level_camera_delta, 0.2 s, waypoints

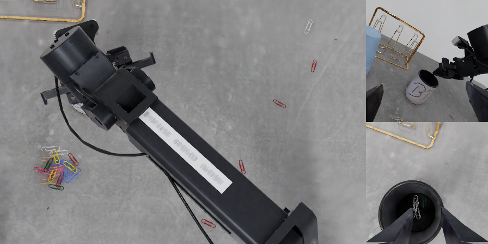R -93 741 292, -19 82 53, 94 -2 35, 30. L -257 647 66, 25 10 96, 81 -56 -15, 88. Camera 868, 6 96 27, 100 -6 0

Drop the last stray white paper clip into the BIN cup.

R564479523498510500501 L500500500
